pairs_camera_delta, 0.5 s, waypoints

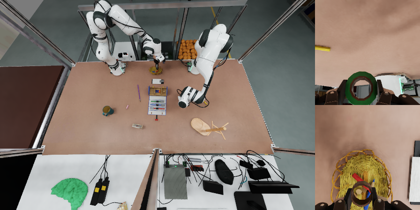R -4 -472 1175, 3 31 95, -2 95 -31, 35. L 376 -151 1030, 48 -43 76, -81 -55 21, 50. Camera 1039, -2 -33 -94

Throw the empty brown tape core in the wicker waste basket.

R: position x=+1 y=+5 z=+18 rotation rx=-1.8 ry=-0.1 rz=+0.7 grip=+21 | L: position x=+0 y=+0 z=+0 rotation rx=+0.0 ry=+0.2 rz=-0.2 grip=-40
